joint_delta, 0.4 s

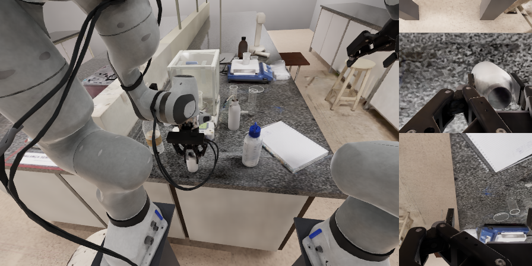R joints -5 -63 -7 -161 -2 127 -6, 353 -357 404, 49 1 -87, 3 100 3, 88. L joints -15 -8 -12 -169 -14 152 -13, 250 168 57, -18 0 -98, 0 100 0, 45. Camera -234 18 629, 75 16 -65, 15 -99 -7

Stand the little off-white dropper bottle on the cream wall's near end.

L502446502498502448500459
